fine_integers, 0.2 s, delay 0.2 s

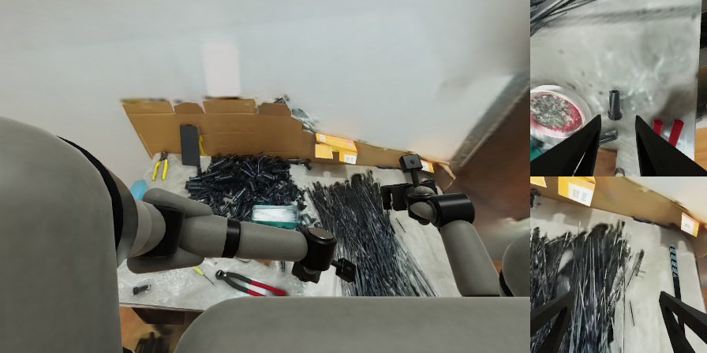R 519 -345 165, 74 -13 -66, 1 -98 20, 89. L 324 -58 51, -1 1 -100, -94 35 2, 35. Base. Camera 67 62 700, 69 -1 -72, 0 -100 2
51900,-34489,16515,27015,1387,11962,8949,32443,-5805,5081,17883,-25758,-227,3455,0,0,0

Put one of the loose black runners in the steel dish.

51900,-34490,16516,27003,1379,11960,8949,32654,-6064,5214,17904,-25774,-77,3564,-4,2,0
